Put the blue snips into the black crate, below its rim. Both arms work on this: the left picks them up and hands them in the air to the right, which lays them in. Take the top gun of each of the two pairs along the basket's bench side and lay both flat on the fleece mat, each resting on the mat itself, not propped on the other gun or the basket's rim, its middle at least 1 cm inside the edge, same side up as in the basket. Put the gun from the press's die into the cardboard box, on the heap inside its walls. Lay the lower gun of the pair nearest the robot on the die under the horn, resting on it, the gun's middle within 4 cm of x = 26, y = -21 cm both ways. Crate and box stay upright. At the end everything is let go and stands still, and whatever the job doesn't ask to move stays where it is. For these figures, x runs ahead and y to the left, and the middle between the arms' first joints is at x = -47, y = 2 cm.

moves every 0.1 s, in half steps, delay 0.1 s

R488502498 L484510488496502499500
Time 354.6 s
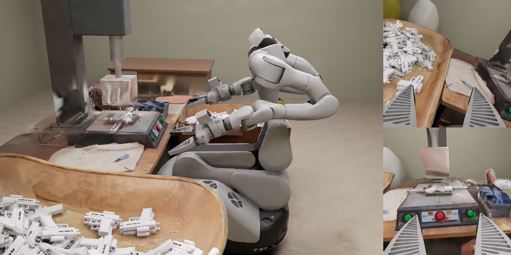C520 R494647753408535517518499598119e651610705 L476652619408537511499469595119e638610613

R475504494500502498500 L470520474493504497500
R443506486499504496493 L437534455489508494500e420600427
R418504480499506496493 L410546439482512491500e379620395
R397500477500506498489 L391550434476516489500
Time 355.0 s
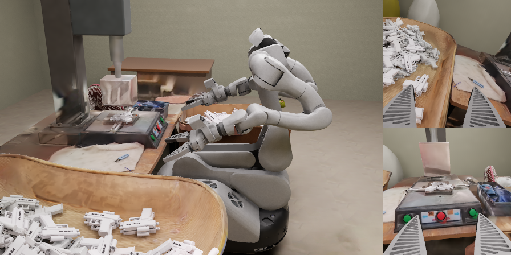C520 R487650751410538519521500598113e644620707 L468659611410543511501476597119e628621605

R387500477500506498492 L386550430478516489500
R383500477499508496489 L386548428478516491500
R381500478497508496493 L387548424476514491500
R381498478497508496489 L394562431480510491500
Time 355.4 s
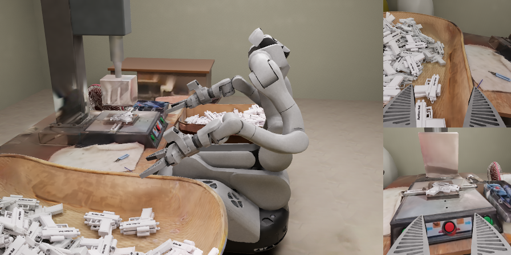C520 R466652746412542523526500597097e617640707 L447671596416552513510491599119e601636584

R383500477499508496492 L399574447486510490500
R383500475497508496489 L405590474497506492485
R385502475497508496493 L407600490501502494485
R393500474497508496490 L413604501505502493484
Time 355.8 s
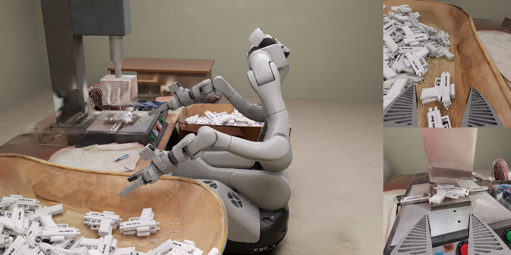C520 R443655741416546528531500595081e589645702 L429690588421559514515496599106e579636573

R403500474497508496494 L413598501507500495491
R430498478498504498495e428488495 L433570498506500497492
R453494487500502500500e453496509 L451544499
R478496501 L473518498
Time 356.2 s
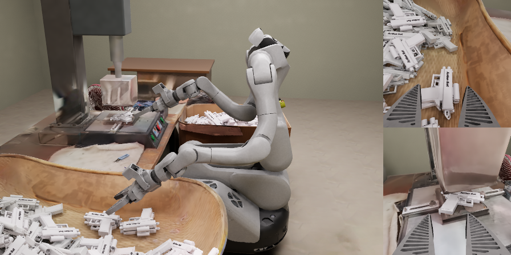C520 R427656736418549530535501594071e572642697 L415710588424562517515491598091e563638575

R490498503 L490502500
L496496501
hold
hold
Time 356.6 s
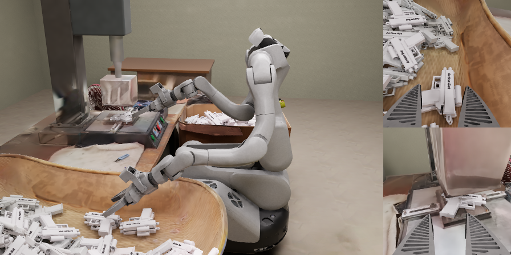C520 R425655736418549531536500593071e569642698 L413711588423562517515491598090e560638575

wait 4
R494504501500504500500 L492504501
R488506504500508500500 L482506503
R475512506498516500500 L460514506
R463516512500524500500 L445518510500500498500
R457518511500526500500e452478487 L437518510
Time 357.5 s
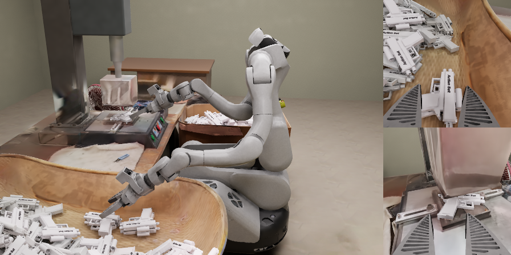C520 R421658738422549538544500590071e566640695 L408714590424563517516492598090e554637576

R455516509498526500500e447482500 L432516508
R460514516500518502500 L448522506
R465510509500510502500 L462524506
R475512510 L480530503
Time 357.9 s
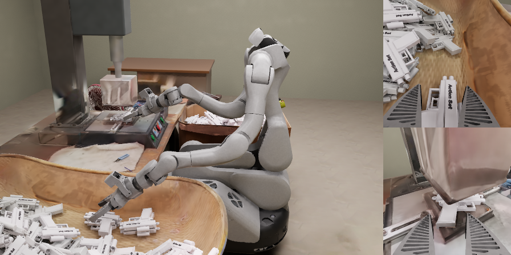C520 R414662741428549550557500582071e557636694 L398719591424563517516492598090e542636579

R479510507e484508525 L488530502
R487506506e490512528 L494524501
R491500507 L496516503
R496500499502498500460 L498506502500500500461
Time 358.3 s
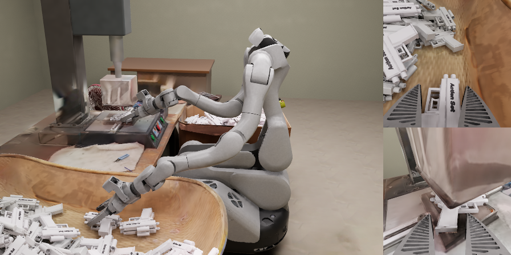C520 R410665744429549551559501581070e554636697 L395724591424563517515492598090e538635581

R497500496500498500460 L500502502500500498461
R499500494500498500479 L500502502500500498482
R502500498500500500487 L500502500500500500485
R502496498500500500487 L504490497500500500485
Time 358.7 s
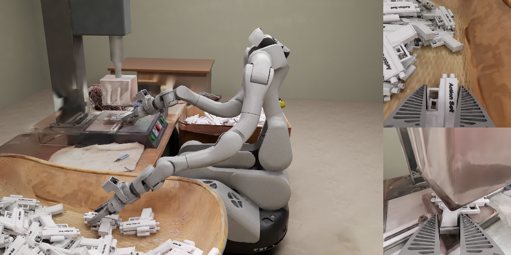C520 R410664743429549551558501581043e553636698 L395725592424563517516492598067e537635581

R501490496500498500487 L503478495500500500485
R500478498e493502509 L505460491
R500470498e491498505 L506444487
R498470500 L506454489
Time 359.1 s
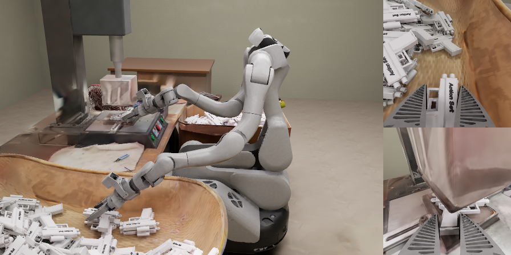C520 R410662743429549550558501582043e553636698 L395718592424563518517492598067e539635580

R500476500 L507470491
R500484498 L505488495
R499492496 L503496495
R499496496 L503502495
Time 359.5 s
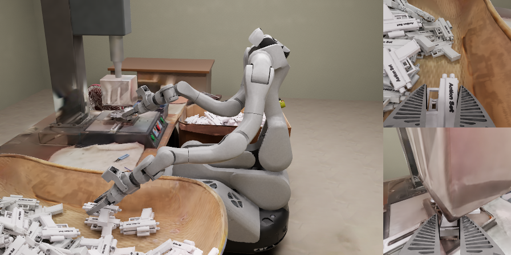C520 R410659744429549550558501581043e552636698 L396712591424563518517493598067e541635578

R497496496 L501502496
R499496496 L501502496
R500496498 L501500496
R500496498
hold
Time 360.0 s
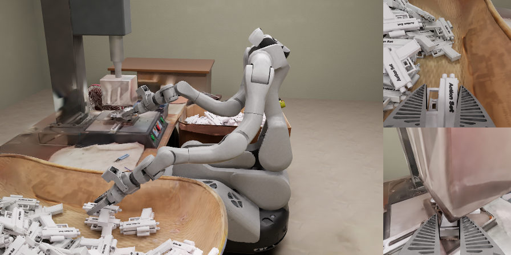C520 R410659743429549550558501582043e553636698 L396712590424563518516492598067e541635578

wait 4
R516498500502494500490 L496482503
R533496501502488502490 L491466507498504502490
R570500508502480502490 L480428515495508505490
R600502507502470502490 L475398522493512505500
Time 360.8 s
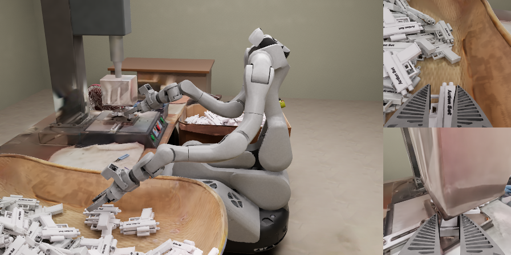C520 R414656743425547546553501585043e559640701 L395707590424562517517493598050e541634577

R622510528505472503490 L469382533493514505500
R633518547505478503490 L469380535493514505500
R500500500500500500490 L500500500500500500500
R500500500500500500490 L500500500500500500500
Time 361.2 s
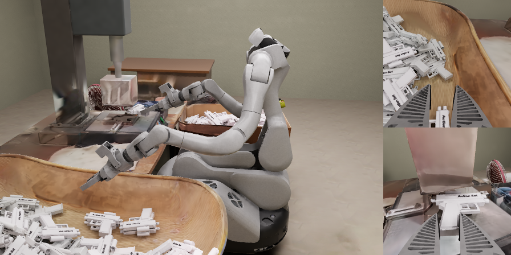C520 R433656748417544535539500592043e580649713 L390688595423561520524498597050e537630574

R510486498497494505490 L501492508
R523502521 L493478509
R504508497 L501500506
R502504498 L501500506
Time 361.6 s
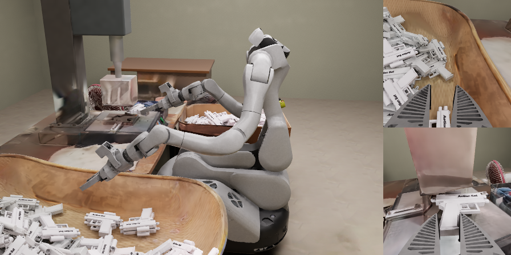C520 R434655748416543534538501592042e580649713 L390687594423561520524498597050e537630574

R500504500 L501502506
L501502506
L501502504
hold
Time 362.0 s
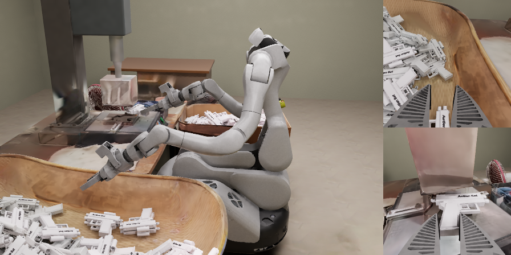C520 R434655747416543534538501592042e580649713 L390688595424561520524498597050e538630574

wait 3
R520504509500496502490 L506506497
R539506516 L512512496
R581512538502492502490 L525524492502498500511
R610518548503486504490 L535534489504496499511
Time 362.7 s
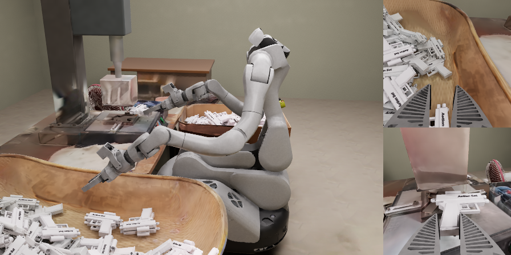C520 R439656750415542531535502593042e589649717 L392690595424561521525498597052e539631574

R630524557507486503490 L549550487504496499516
R637530550504486501490 L558558485504496499512
R637532552502490498490 L562564484504494499516
R637534552501494494490 L563564486506494499512
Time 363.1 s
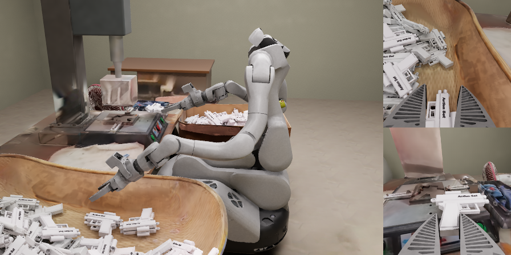C520 R464659763411539524527501596042e620642727 L401699592424561520522496597071e549634574

R634534555498500490490 L555556490506496497513
R632534559496504488490 L547546489504496497508
R631532561496506488490 L531530491502496500507
R631530563496508488490 L521520495
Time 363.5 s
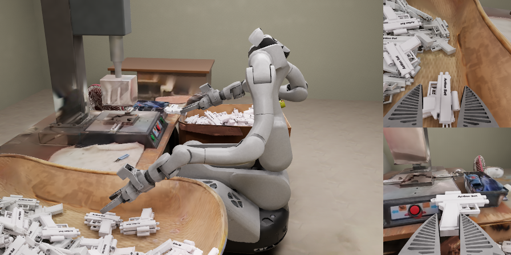C520 R490664776413543524527500596042e643626726 L411710590424562520519493598086e558637575

R624536560496508486490 L509506495
R618546559496508484490 L503500493
R584576544492506477490 L497496494
R551602529490504471490 L497496494
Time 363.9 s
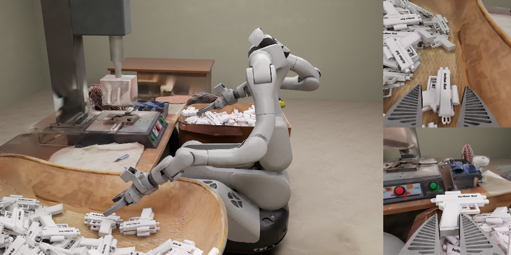C520 R513672788419553526531500595042e653613722 L414712590424562519519493598088e560638575

R518596513492500475490 L497496494
R501582508495500483490 L497496496
R494552501497500492490 L499498496
R496528499 L500498498
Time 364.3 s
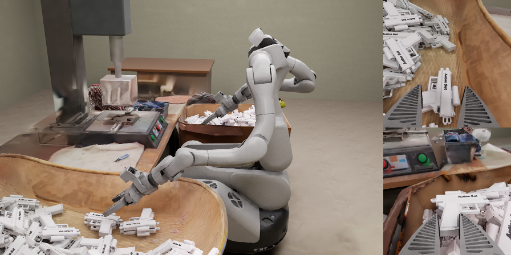C520 R518690791429566524532500595042e651617728 L413711589424562519519493598088e560638575

R498512500502500500532
R498504498502500500532
R498500498500500500521
hold
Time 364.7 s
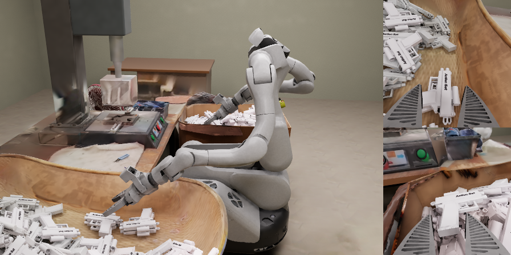C520 R518692791429566524532500595070e650619729 L413711589424562519519493598088e560638575

hold
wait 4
L490504502
L480508503
L458512506502500500500
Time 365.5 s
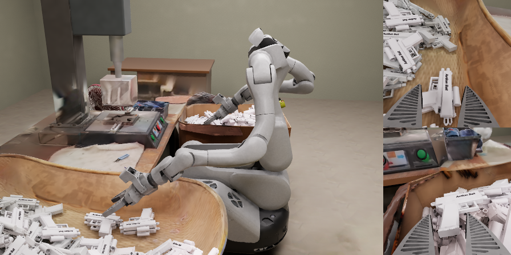C520 R518692791429566524532500595071e650619729 L412712589424562519518492598088e558638575

L442518505
L434518504500500498500
L436518506
L452520505
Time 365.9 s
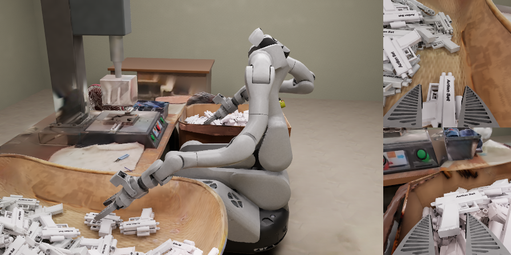C520 R518692791429566524532500595071e650619729 L402717590424563519517491598088e548636577

L468526505
L484532504
L491530505
L495522507
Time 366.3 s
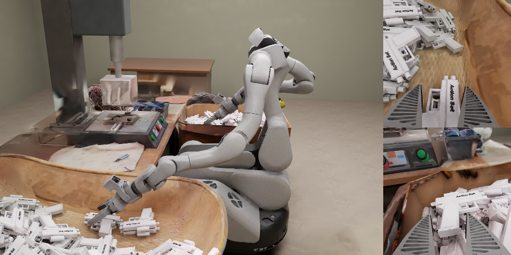C520 R518692791429566524532500595071e650619729 L397722590424562519517491598088e540635579

L497516507
L499508506500502500463
L499502506500502498463
L499502504500502498482
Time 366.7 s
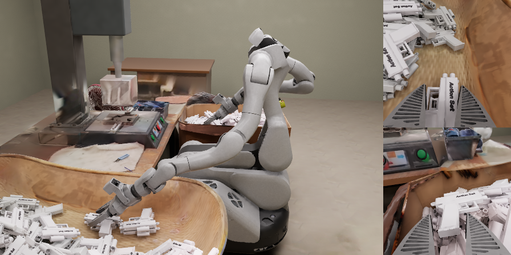C520 R518692791429566524532500595071e650619729 L396725590424562519517491598069e538635580

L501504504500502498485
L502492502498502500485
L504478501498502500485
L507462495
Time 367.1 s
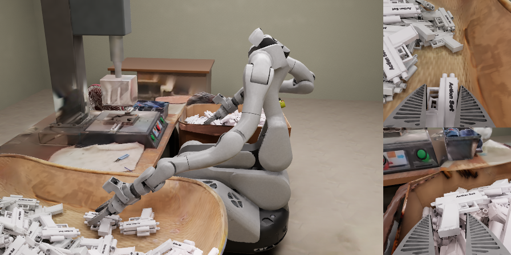C520 R518692791429566524532500595071e650619729 L396723591424562520518491598058e538635580

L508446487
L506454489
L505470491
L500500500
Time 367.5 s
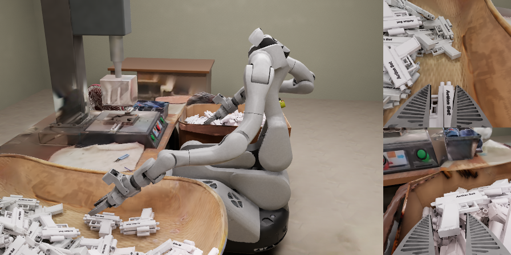C520 R518692791429566524532500595071e650619729 L397713590424562520518491598050e542635578

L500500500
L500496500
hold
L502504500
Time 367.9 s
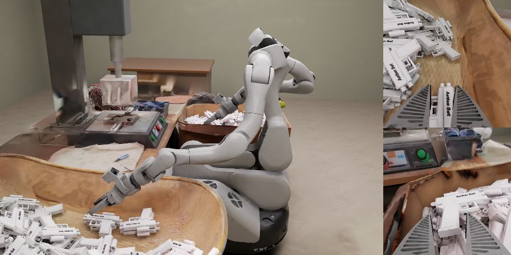C520 R518692791429566524532500595071e650619729 L396712590424562519518491598050e542634577

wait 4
L500506500500498500510
L498510500500498500510
L494520503500496500525
L488526502500492500521
